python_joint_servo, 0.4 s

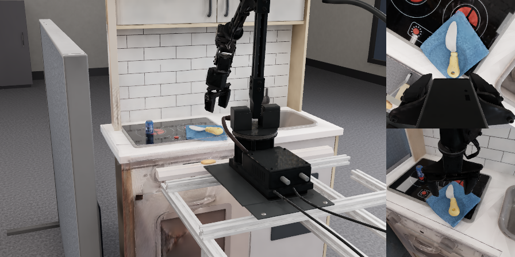R joints -8 -5 42 15 49 -50, 246 -12 156, 13 10 -99, 54 -84 -2, 50. Camera -810 433 454, 90 -32 -30, -34 -94 0
arm.servo_j([-0.143, -0.094, 0.725, 0.256, 0.852, -0.872])
arm.gripper.move(0.050)

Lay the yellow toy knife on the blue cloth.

arm.servo_j([-0.142, -0.100, 0.713, 0.243, 0.863, -0.857])
arm.gripper.move(0.051)
